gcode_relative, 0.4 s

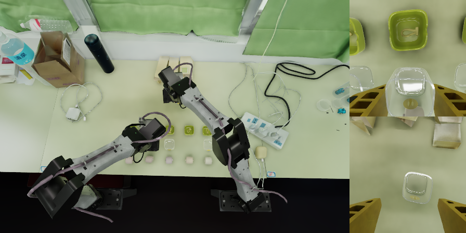R 450 -22 77, 35 4 -94, 10 -100 -1, 68. L 236 102 48, 19 0 -98, -2 -100 0, 46. Camera 70 -26 903, 32 1 -95, 1 -100 -1

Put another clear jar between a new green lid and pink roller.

T1 G91 G1 X-2.1 Y-1.0 Z-13.2 A-0.3 B0.6 C0.0 S67.9
T2 G91 G1 X0.2 Y-0.2 Z-10.6 A0.0 B0.0 C0.0 S34.4
